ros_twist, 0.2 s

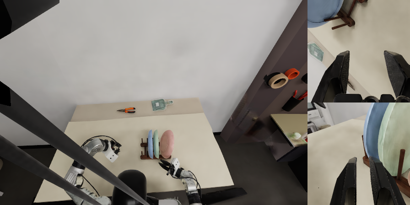R 262 -131 121, 57 82 -10, 79 -58 -19, 14. L 323 127 192, 35 -45 -82, -47 67 -57, 38. Camera -111 -56 1020, 70 -4 -71, -3 -100 2

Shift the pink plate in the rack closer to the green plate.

right_twist: {linear: {x: -0.024, y: -0.210, z: 0.003}, angular: {x: 0.63, y: 0.26, z: 0.04}}
right_gripper: {position: 0.027}
left_twist: {linear: {x: 0.000, y: 0.000, z: 0.000}, angular: {x: 0.00, y: 0.00, z: 0.00}}
left_gripper: {position: 0.038}
